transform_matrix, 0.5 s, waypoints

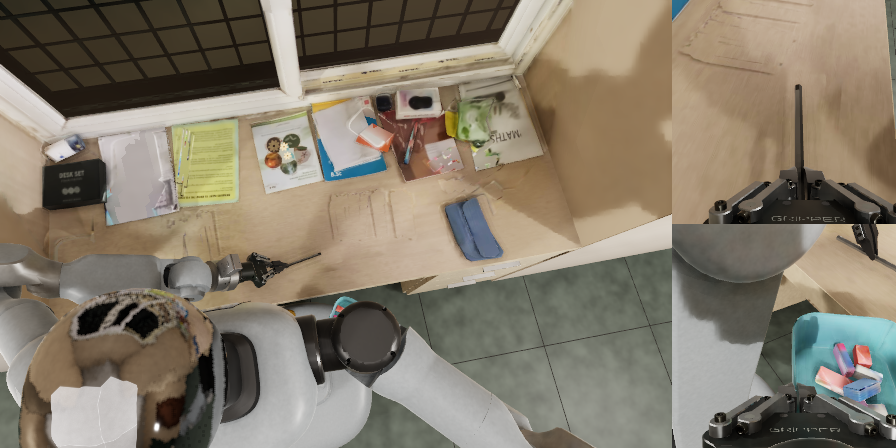R -13 -207 36, 46 61 -65, 83 -55 8, 3. L 230 -72 35, 11 -69 -71, -98 -18 2, 7. Camera 7 -176 1193, 26 -5 -96, -18 -98 0
right matrix: 0.306 0.834 0.460 -0.013 0.576 -0.547 0.607 -0.207 0.758 0.079 -0.648 0.036; gripper: 0.003
left matrix: 0.143 -0.984 0.110 0.230 -0.698 -0.179 -0.693 -0.072 0.702 0.022 -0.712 0.035; gripper: 0.007

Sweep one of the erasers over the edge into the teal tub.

right matrix: 0.307 0.828 0.469 0.093 0.569 -0.555 0.607 -0.166 0.763 0.081 -0.642 0.054; gripper: 0.000
left matrix: 0.217 -0.953 0.213 0.277 -0.677 -0.304 -0.670 0.038 0.703 0.001 -0.711 0.025; gripper: 0.000
